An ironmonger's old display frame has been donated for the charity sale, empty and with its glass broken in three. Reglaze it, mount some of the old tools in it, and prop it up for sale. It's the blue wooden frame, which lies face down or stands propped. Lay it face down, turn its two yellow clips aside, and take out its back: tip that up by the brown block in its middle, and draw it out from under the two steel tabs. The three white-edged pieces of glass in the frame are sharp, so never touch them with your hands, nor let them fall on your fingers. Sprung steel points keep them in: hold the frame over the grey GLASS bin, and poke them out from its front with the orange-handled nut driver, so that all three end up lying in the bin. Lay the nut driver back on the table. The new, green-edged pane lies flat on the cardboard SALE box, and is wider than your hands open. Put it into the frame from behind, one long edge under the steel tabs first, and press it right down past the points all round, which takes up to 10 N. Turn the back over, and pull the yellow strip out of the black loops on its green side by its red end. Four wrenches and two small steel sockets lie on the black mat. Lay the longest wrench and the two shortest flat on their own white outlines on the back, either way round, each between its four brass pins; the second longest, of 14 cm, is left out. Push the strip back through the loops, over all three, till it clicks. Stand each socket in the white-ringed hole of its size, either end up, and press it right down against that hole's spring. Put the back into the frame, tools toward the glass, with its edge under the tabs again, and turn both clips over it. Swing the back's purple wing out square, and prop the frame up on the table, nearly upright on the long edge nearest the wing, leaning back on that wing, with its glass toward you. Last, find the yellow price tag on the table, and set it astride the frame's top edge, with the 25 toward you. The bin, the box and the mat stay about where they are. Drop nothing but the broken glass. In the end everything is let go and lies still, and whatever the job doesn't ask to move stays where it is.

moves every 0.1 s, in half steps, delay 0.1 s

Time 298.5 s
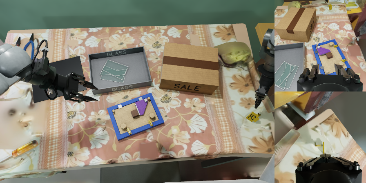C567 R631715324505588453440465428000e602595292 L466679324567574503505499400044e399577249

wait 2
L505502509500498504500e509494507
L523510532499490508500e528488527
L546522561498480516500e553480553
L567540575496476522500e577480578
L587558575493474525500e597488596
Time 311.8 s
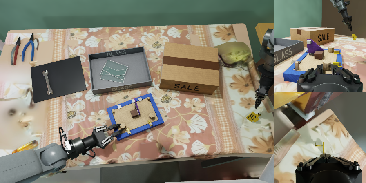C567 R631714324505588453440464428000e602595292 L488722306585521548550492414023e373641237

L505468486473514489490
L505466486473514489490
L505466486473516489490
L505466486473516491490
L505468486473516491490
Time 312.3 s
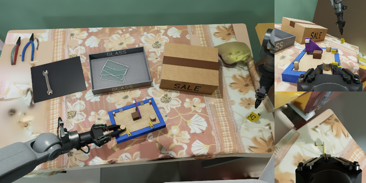C567 R631714324505588453440464428000e602595292 L489716302592524531538465415023e372638234

L508468485473516491490
L507472487473516493490
L509472487472516495490
L509474487472516495490
L509476487472516495490
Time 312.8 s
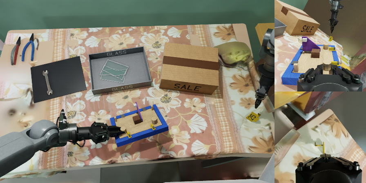C567 R631714324505588453440464428000e602595292 L490710298596525512525440424022e373636237

L507480489470516497490
L507480491470516497490
L507484495470510497490
L506486499470506499490
L504488502470506499490
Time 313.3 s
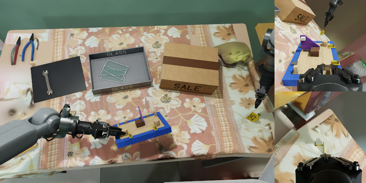C567 R631714324505588453440464428000e602595292 L491706296597524494516421441023e375635246

L504490502470506499490
L501494512468504501490
L498496520468502501490
L495500528470496501490
L493502533470490501490e517482534
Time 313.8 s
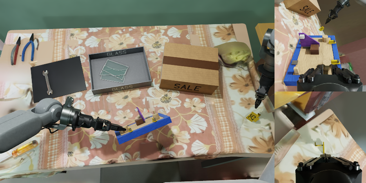C567 R631714324505588453440464428000e602595292 L492703298597521486515407466022e378634254

L491506533470488499490e519478536
L489510533470488501490
L489516535470488501490
L489518535470488501490e524486541
L489520535470488499490e528480547
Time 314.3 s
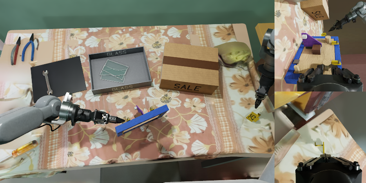C567 R631714324505588453440464428000e602595292 L490703306599514491514401495022e382631261

L487520533470490501490
L487520531472490501490
L489518527478490500490
L492516519482494500490
L492514515484494500490e545470551
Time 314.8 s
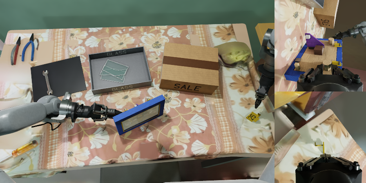C567 R631714324505588453440464428000e602595292 L488705313599510497510403521023e389627271

L495514514486494501490
L493514513488496501490
L495512510492498501490e537486536
L497510508494498501490
L497510508492498499490
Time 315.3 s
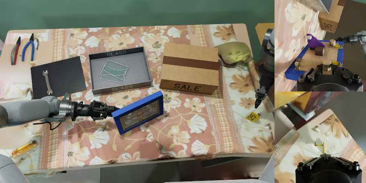C567 R631714324505588453440464428000e602595292 L488706316600508500507406532023e398622281

L497508506e522496520
L498506502
L498506500
L498506500
L498506500
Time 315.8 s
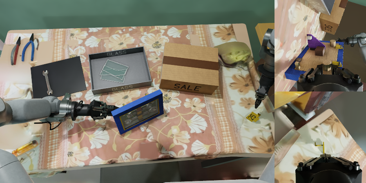C567 R631714324505588453440464428000e602595292 L487707317600507501506407535023e402621284

L498506500
L498506500
L498504498
L500504498
L500504498
L500504498
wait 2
L499502506
L497502514500498502490
L495502526
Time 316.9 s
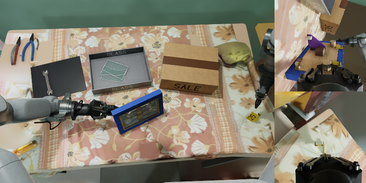C567 R631714324505588453440464428000e602595292 L487707318600507501506407536023e403621285

L497500532
L497500526
L496500524502496500490e509500507
L496500522e511500507
L498500522
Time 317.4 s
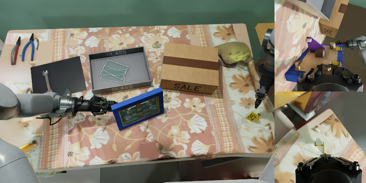C567 R631714324505588453440464428000e602595292 L487707323600508502507407536023e409620289

L498498520
L498500520500496500490
L498500520
L498500518
L499500512
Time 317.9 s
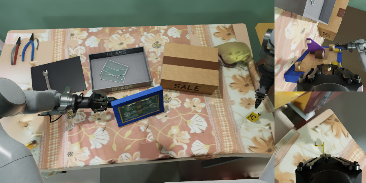C567 R631714324505588453440464428000e602595292 L487707327600508503506407536023e413620292

L499500506
L500498504
L500498504
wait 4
L500500504500498500520
L500500504500498500520
L500498502500500500517
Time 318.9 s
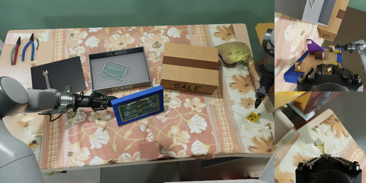C567 R631714324505588453440464428000e602595292 L487708328600508504506407536031e415620293

L502494502500500498505
L502494502
L500494502
L502494502
L472488501504490500500
L442482500506482503500
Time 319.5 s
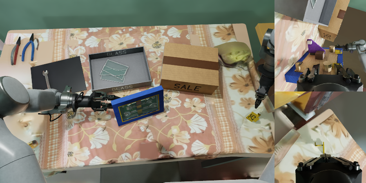C567 R631714324505588453440464428000e602595292 L486708328600509504507407535041e414619292

L436464498515482508500e411456427
L450450495525486513500e405442408
L460430502531486511500
L464432496531488513500
L463438492529488515500e443442404
